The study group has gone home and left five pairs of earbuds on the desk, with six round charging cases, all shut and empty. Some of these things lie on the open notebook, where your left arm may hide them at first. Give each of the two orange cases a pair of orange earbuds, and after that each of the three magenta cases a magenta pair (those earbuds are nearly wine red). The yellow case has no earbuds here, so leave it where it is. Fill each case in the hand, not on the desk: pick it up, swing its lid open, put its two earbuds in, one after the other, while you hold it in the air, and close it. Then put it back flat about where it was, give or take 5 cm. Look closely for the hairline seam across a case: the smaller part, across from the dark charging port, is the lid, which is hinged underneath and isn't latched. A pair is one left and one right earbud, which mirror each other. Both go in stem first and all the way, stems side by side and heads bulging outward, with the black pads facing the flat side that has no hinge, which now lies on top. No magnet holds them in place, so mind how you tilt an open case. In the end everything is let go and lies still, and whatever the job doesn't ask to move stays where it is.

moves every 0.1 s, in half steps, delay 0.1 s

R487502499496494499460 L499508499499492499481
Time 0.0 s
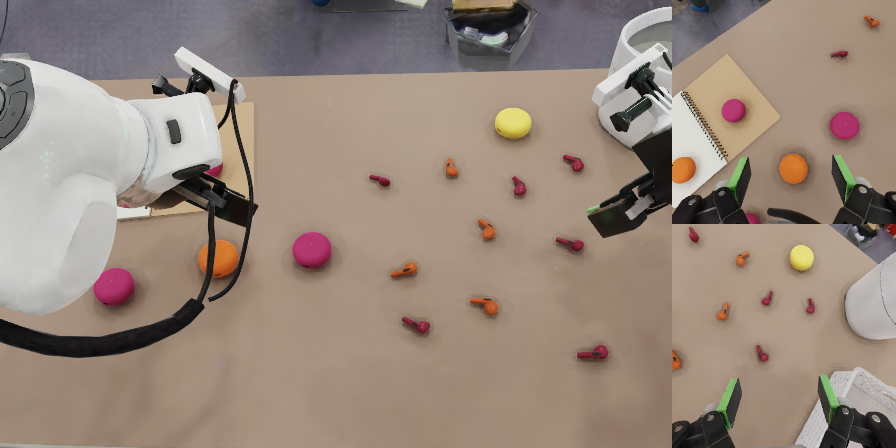C552 R566644369483585549582484555082e607539243 L454644378521585549583511445082e402540253

R476504499493490496460 L494516497499484499481
R446508499484476493460 L489534495497468497484
R425514498477466489460 L484546493497454494493
R404516498474458490469 L484556491498446493500
R402516502480454489479 L484556491500444492500
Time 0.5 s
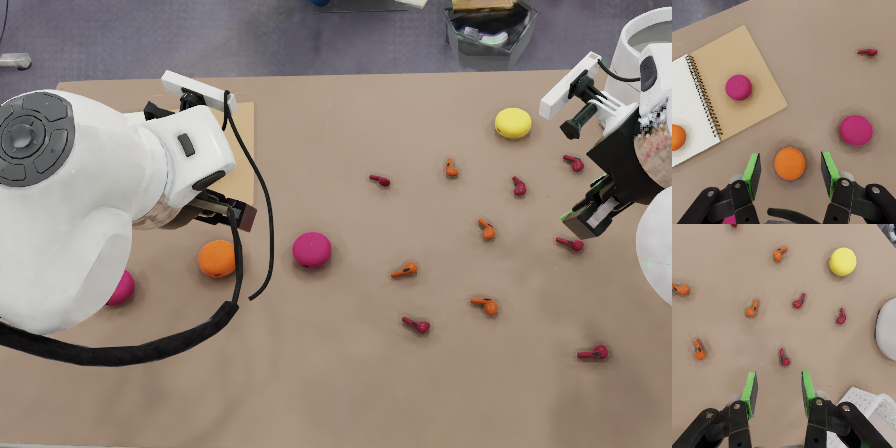C552 R551647368481593532564487575040e604539250 L451653376510586551597504475063e410540254

R400520499486452495488 L487550493500454494500
R398522498487450499500 L490540496500462494500
R397524496492448509500 L493522499500474497500
R398524498495448514500 L497514500501484499500
R405528499497452524500 L499504501500494500500
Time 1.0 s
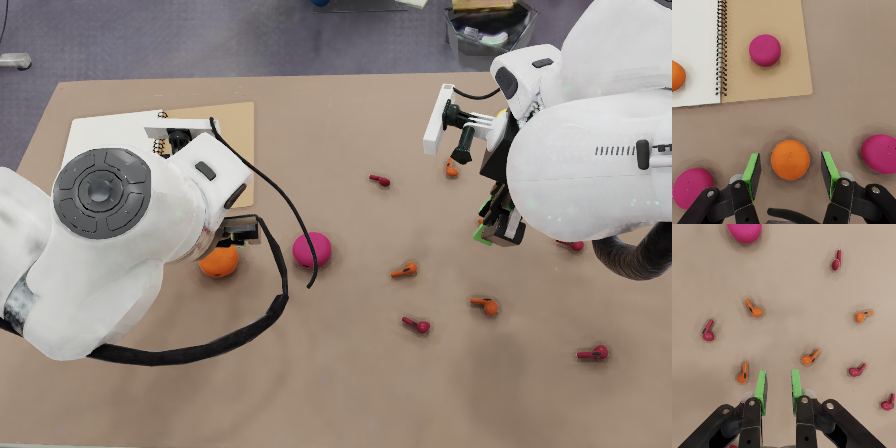C552 R523654367467594510519496598028e594542266 L449662374498586551600499505063e422542255

R407530497495454528500
R428532501495460528500
R446532502495468523500
R470524502496480516500
R483516501498488511500
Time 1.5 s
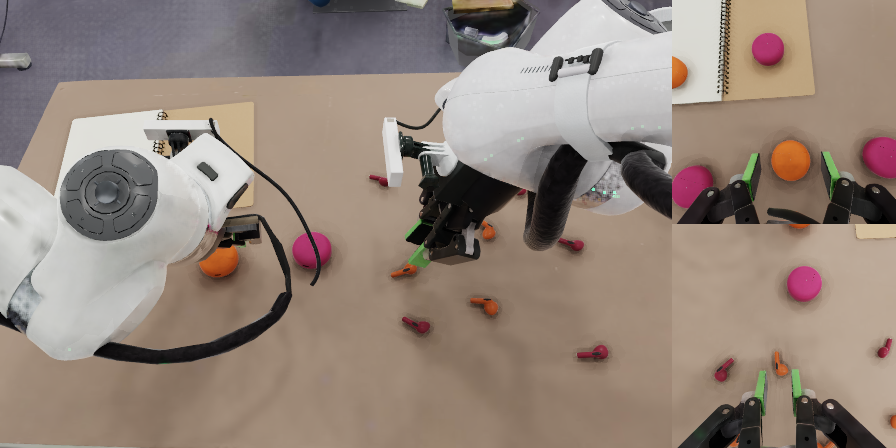C552 R509662366450586495491501600028e588547276 L449662375498586551600499505063e423542255

R494506500499494504500
hold
R496498502
hold
hold
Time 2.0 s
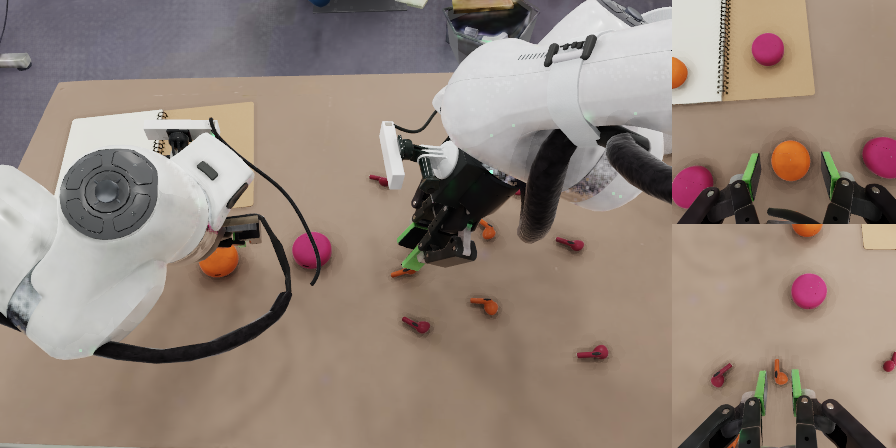C552 R508663366448585493489501599028e587548279 L449662375498586551600500505063e424542255

hold
hold
R501514501 L500520500
R500530503500502500500 L500540500
R500538503 L500546503
R499534501 L500536503
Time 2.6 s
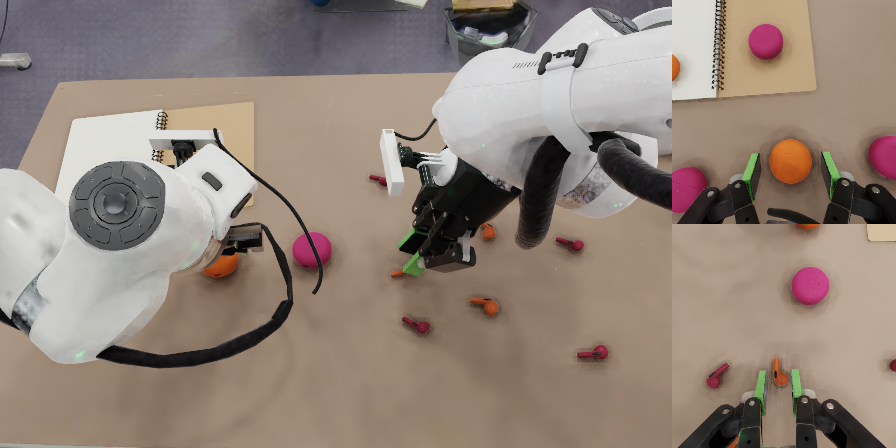C552 R508669367448585494490501599028e586549280 L448669375498586551600499505063e426543259

R499516499 L500520500
R500508500 L501510499
R500502500501500501472 L499502501503498500460
R500502500501500501472 L500502500503498500460
R501502499500500500475 L497502500501500501460
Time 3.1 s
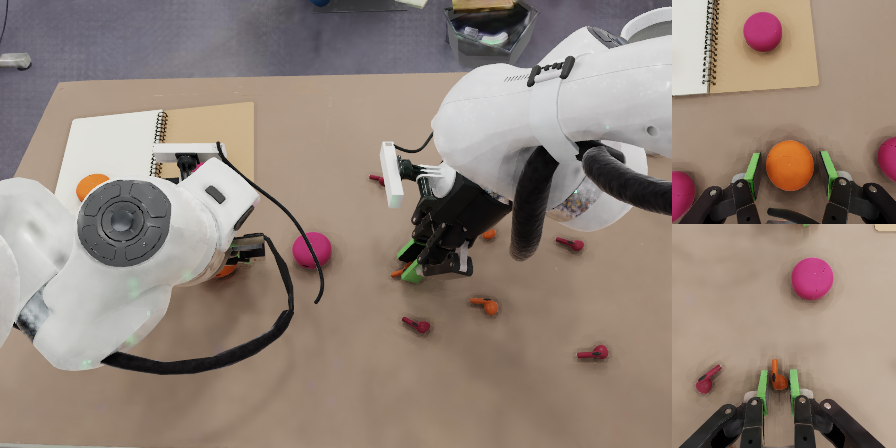C552 R508670367448585494490501599016e585550282 L449671375498586552600499506050e428544262

R501500499500500500484 L499500499500500500460
R500494500500500500484 L499496499500500500460
R500490500500500500484 L499490499500500500460
R501480499500502497490 L500482497494500500460
R503474497500502494490 L500476497490500499490
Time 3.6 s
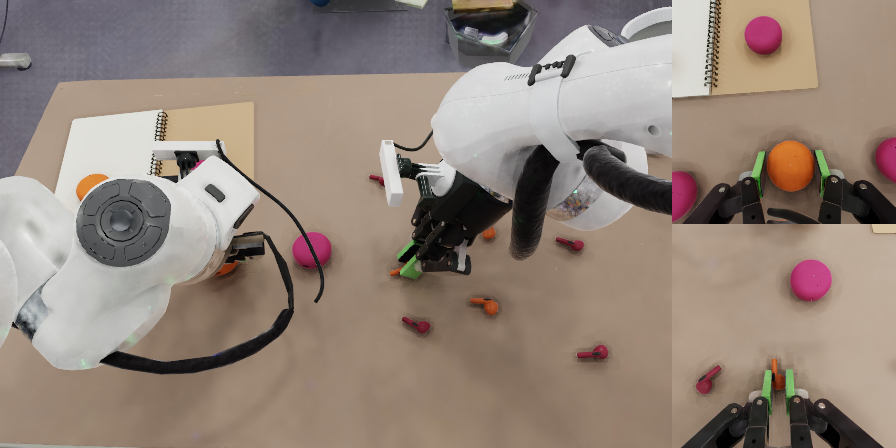C552 R508669367448585494490501600016e586549280 L449669375498586551600499505049e426543260

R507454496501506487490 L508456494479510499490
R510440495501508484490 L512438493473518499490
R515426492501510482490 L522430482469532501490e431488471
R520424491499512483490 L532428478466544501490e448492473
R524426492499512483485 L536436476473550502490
